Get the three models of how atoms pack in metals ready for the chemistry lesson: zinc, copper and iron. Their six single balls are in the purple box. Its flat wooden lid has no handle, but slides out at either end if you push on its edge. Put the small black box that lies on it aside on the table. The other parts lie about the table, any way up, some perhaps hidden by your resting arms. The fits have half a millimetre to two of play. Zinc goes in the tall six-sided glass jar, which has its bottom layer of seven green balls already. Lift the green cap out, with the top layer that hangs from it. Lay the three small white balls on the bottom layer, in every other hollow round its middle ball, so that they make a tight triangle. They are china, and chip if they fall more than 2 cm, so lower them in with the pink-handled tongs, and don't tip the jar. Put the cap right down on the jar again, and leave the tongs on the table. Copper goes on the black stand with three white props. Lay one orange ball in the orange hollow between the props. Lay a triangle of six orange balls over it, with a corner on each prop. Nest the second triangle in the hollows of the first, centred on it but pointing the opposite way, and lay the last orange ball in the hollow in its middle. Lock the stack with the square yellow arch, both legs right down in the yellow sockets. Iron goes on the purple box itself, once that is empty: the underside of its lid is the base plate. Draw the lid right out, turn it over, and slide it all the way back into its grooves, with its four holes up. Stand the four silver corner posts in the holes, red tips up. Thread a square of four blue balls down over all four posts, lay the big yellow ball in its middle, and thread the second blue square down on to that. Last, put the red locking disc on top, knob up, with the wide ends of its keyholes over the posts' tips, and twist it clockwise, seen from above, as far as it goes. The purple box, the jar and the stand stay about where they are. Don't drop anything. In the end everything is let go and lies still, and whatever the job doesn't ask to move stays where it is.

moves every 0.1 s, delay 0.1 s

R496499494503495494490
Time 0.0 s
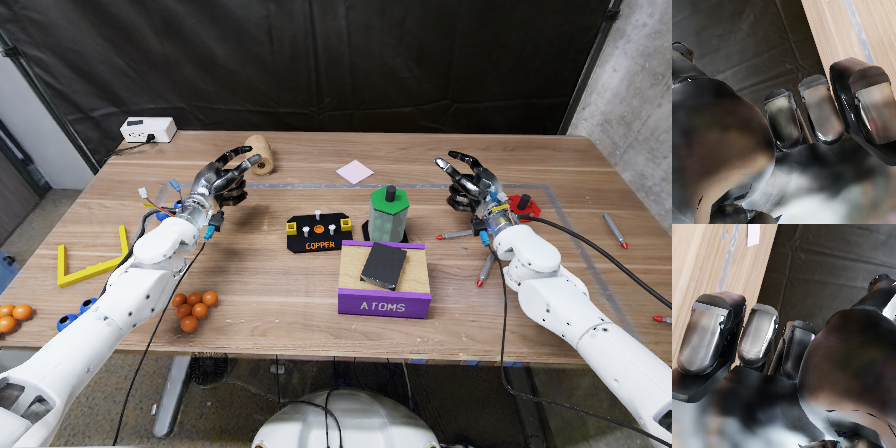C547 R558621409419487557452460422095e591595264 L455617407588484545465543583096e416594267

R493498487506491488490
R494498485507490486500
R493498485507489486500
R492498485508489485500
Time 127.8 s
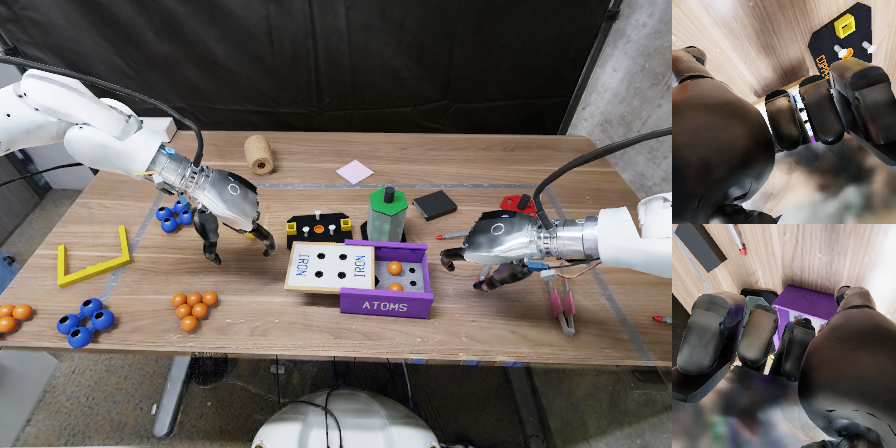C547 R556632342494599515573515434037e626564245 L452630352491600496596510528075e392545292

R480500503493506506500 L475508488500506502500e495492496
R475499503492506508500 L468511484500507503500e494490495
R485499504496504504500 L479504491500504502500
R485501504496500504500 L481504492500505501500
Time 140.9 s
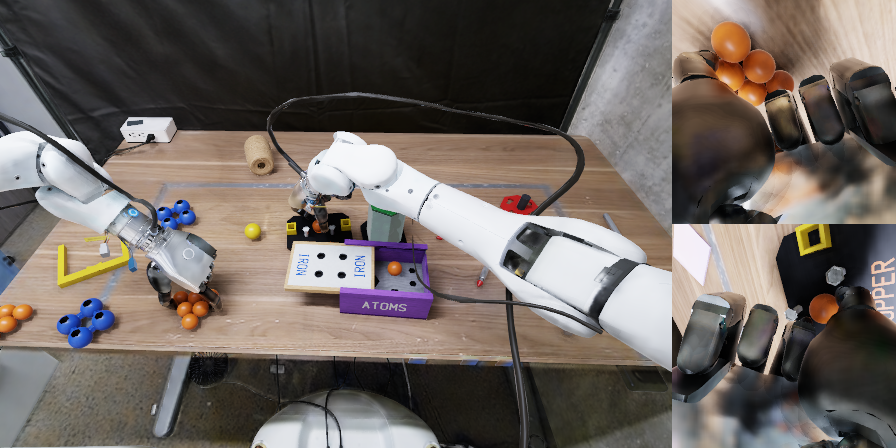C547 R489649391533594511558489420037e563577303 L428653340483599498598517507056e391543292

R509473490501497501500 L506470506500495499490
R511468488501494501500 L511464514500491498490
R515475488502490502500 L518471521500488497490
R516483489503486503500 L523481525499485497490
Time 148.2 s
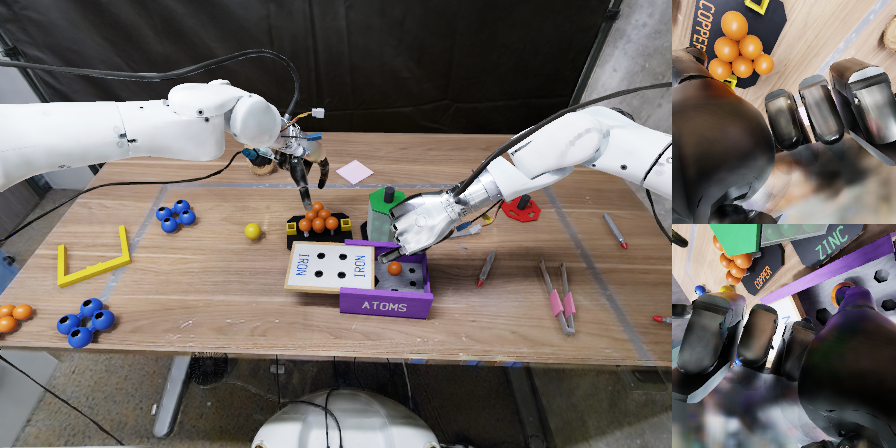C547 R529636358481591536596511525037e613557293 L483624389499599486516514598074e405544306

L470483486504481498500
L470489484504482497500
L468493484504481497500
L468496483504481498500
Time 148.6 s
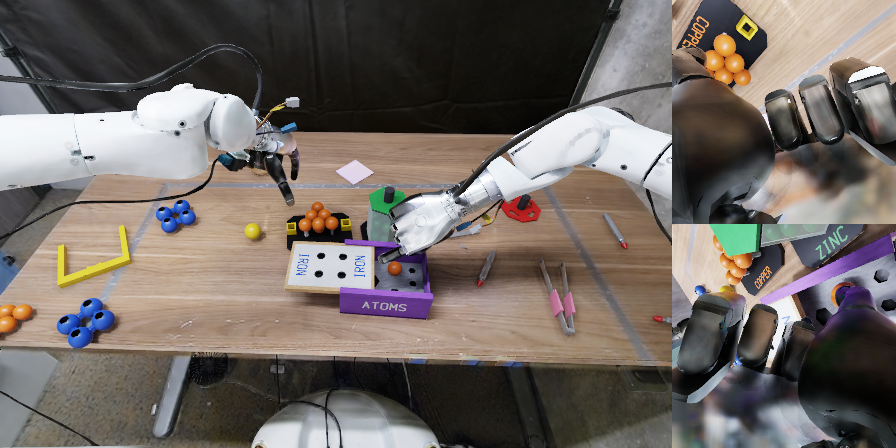C547 R529636358481591536596511525037e613557293 L469618384506600494485507599074e397544298

L468498482503482498500
L469499482503482498500
L468500484504481498500
L469502483504481498500e495520483
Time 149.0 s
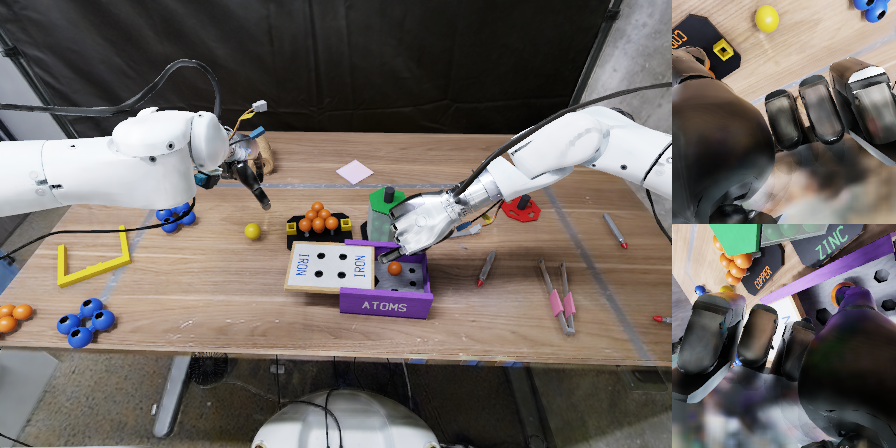C547 R529636358481591536596511525037e613557293 L457617380509600501462503593074e393549292

L469504482503482497500
L469507480502481497500
L467517474501479497500e524588451
L464520470501475496500e531586451
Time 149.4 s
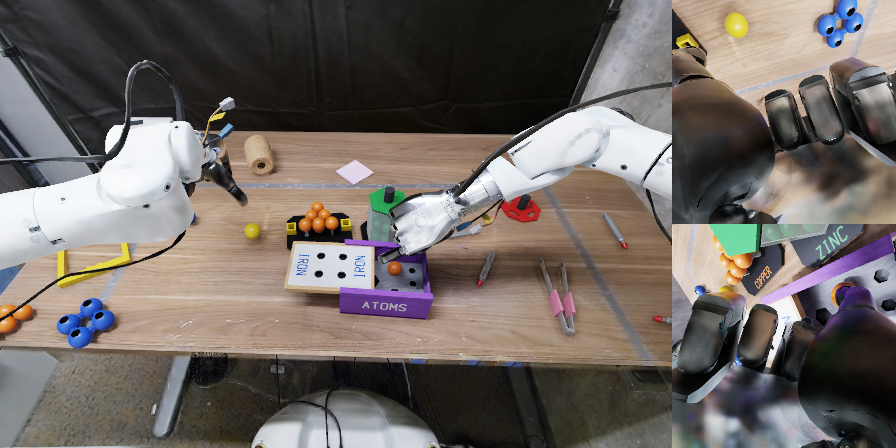C547 R529636358481591536596511525037e613557293 L448613378510599510446497584074e395563283

L455521467501471496500e534579448
L449524464501469495500e539573444
L448525463501469495500e575590427
L452527464500471494500e581577433
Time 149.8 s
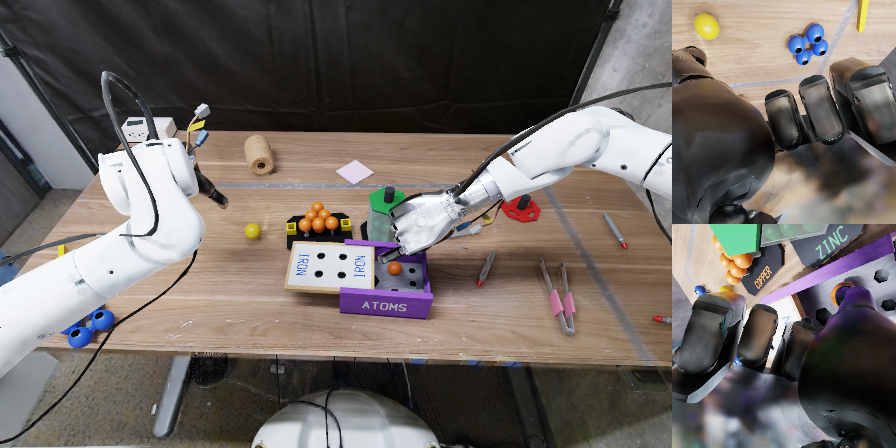C547 R529636358481591536596511525037e613557293 L431613372507597523422492562074e410588267

L456533463498472492500e569551449
L465529469499476493500
L472516480502480495500
L470510484503480496500e537512489
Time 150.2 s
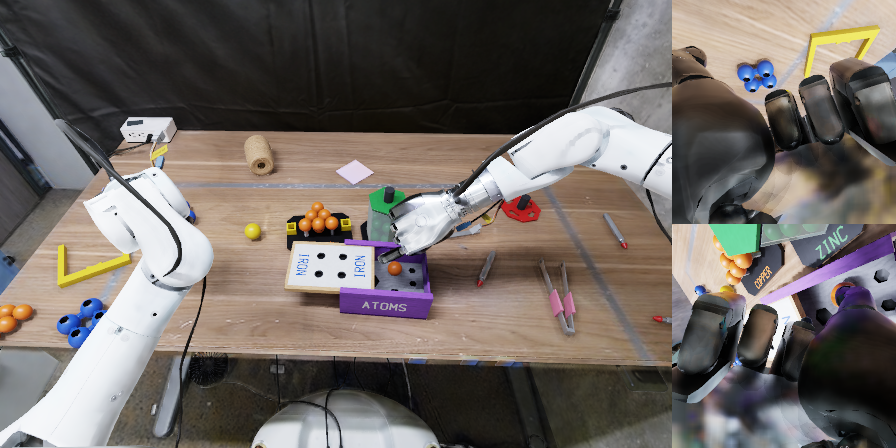C547 R529636358481591536596511525037e613557293 L418620363507596526407497536074e428602255

L469509484503480497500e541511492
L471511484503480496500
L470511484503482496500
L468509485504483498500e530503499
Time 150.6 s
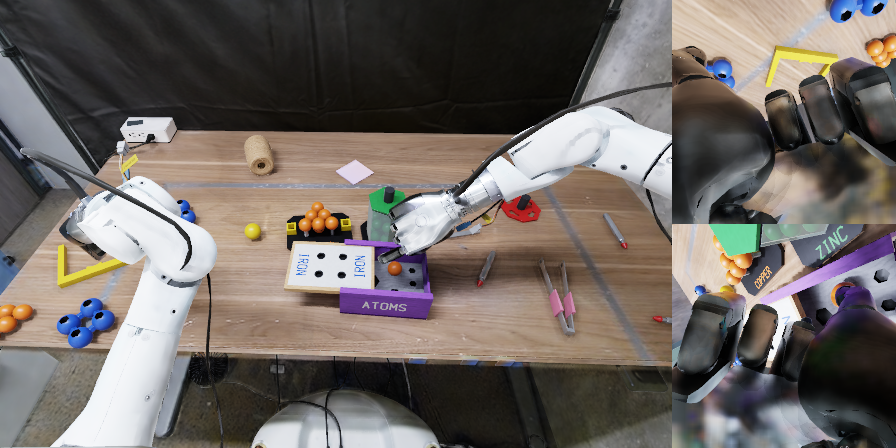C547 R529636358481591536596511525037e613557293 L405623357503595531401500510074e440605253

L475505489503488499500e531502499
L479510487500495497500
L473510486
L461505483e495501483
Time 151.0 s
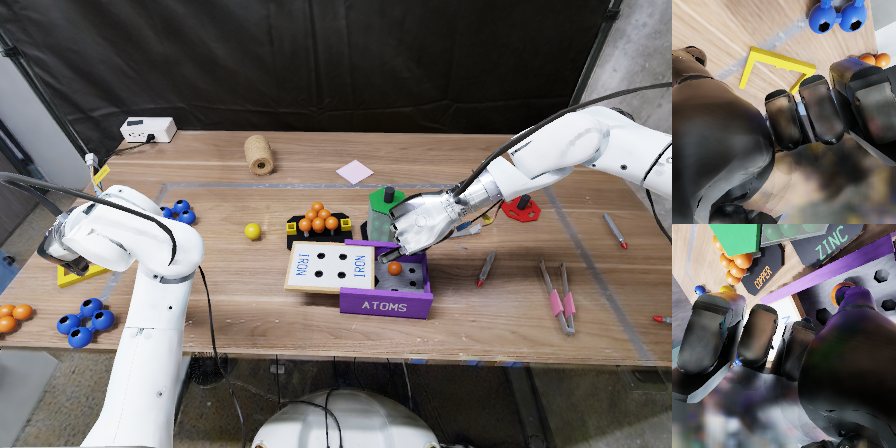C547 R529636358481591536596511525037e613557293 L395626353503594534400502501074e445605252

L472502488e509501488
L476506486
L473509486
L462506482e492500485
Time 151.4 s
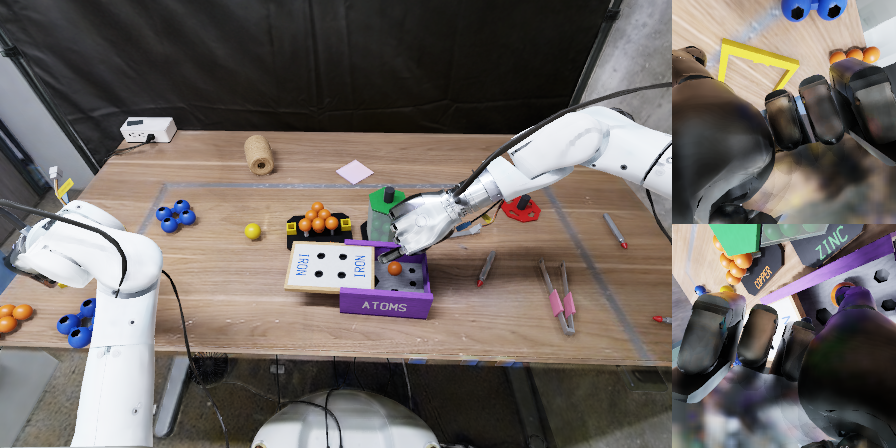C547 R529636358481591536596511525037e613557293 L384628349502594534400502501075e443606247

L473502487e500500491
L475505487
L472508487
L463507482
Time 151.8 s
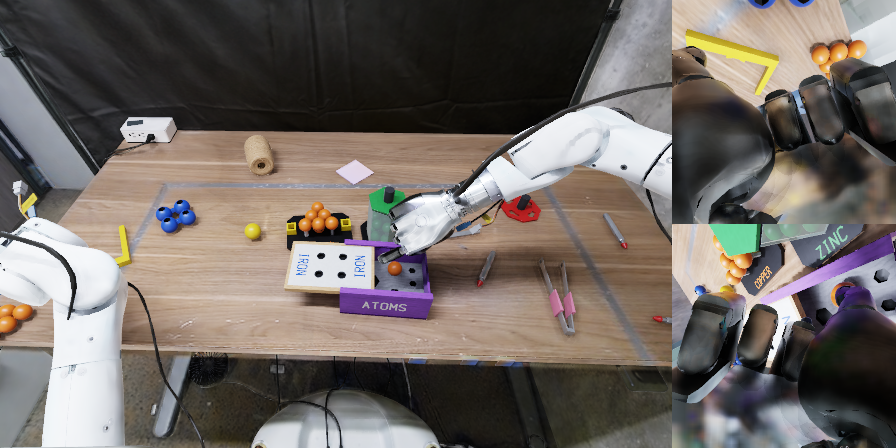C547 R529636358481591536596511525037e613557293 L373631345502594535400502501075e440605243

L473504486
L474505487
L470508487
L462509482
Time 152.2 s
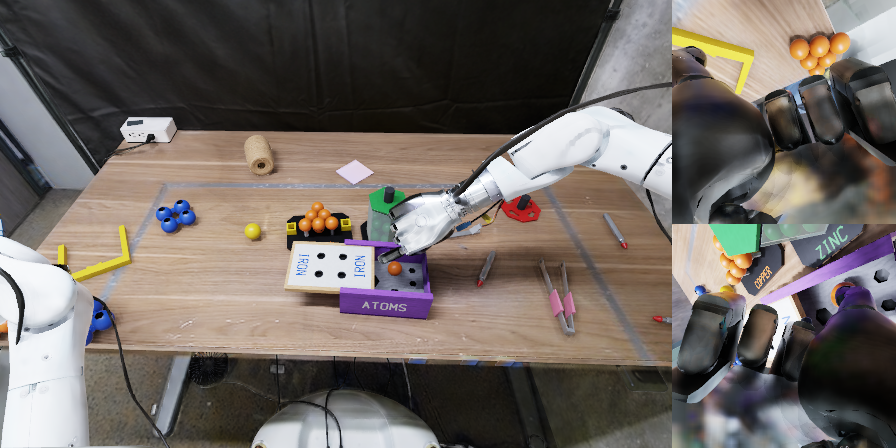C547 R529636358481591536596511525037e613557293 L363633341502594535400502501075e436605239

L473506486
L474506487
L472508488
L467509484
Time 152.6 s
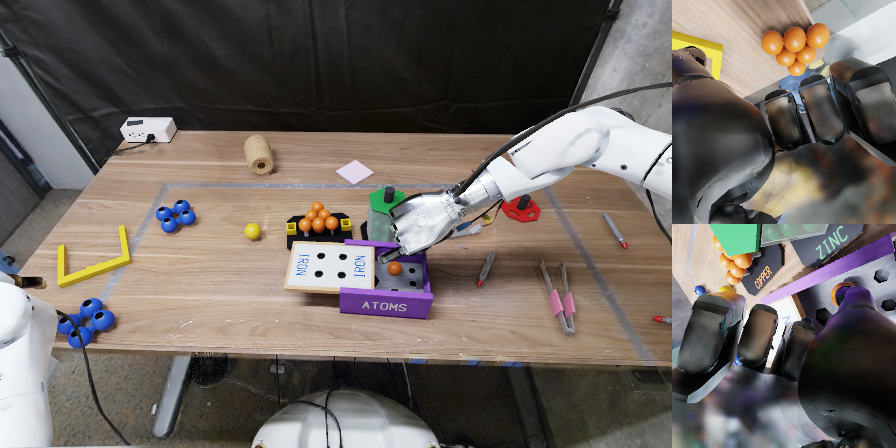C547 R529636358481591536596511525037e613557293 L352636336502594535400502501075e432604237

L474507487
L480508490
L485509493
L487509493
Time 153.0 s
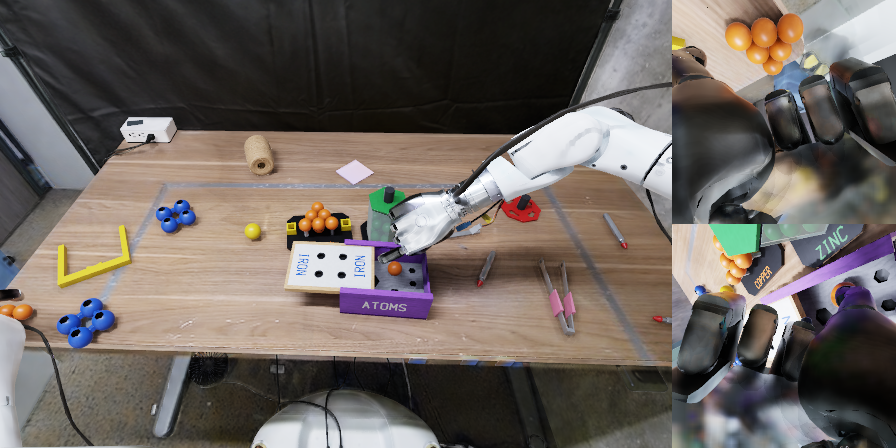C547 R529636358481591536596511525037e613557293 L344639333501594534400501500075e430603235

L490507494
L491506495
L492505496
L493505496
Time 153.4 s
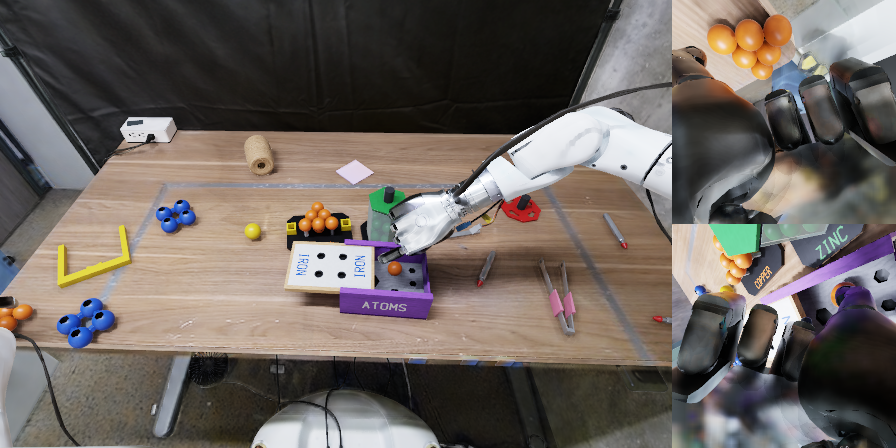C547 R529636358481591536596511525037e613557293 L341642331501594534400501500075e429603235

L493504497
L493505497
L495503497
L497501498
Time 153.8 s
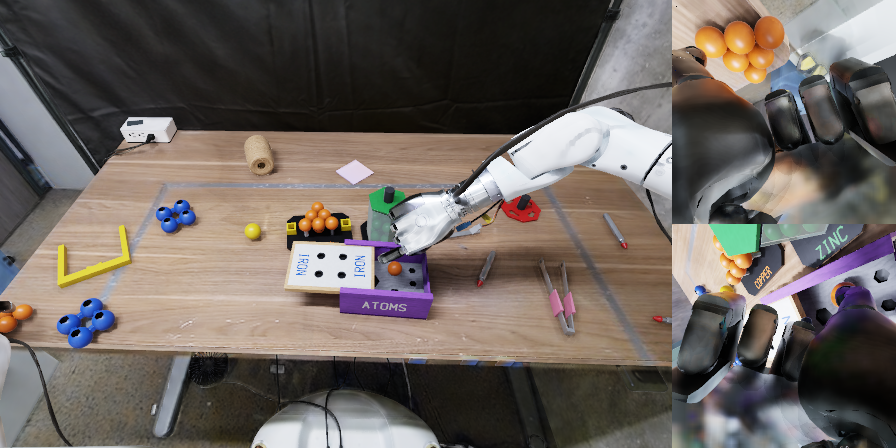C547 R529636358481591536596511525037e613557293 L339644330501594534400501500075e429603235

L498499499
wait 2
L499508499
L500515499
L501519498
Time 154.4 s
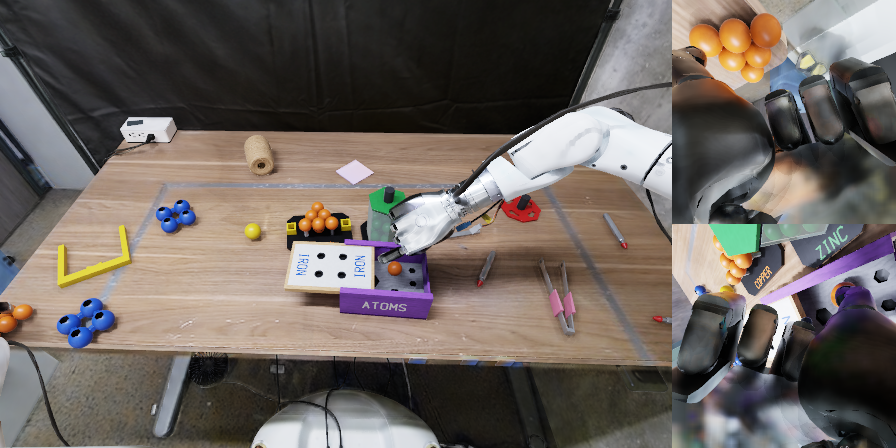C547 R529636358481591536596511525037e613557293 L338646330500594534400500500075e429603235

L502512499
L501509499
L501508500501499500500
L501510500
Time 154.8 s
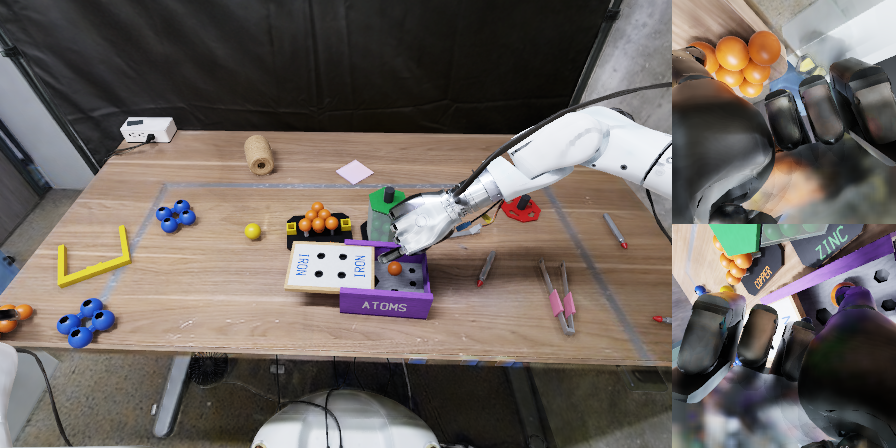C547 R529636358481591536596511525037e613557293 L339651329500594534400500500075e431603235

L502509501
L501508500
L501508500
L501507500
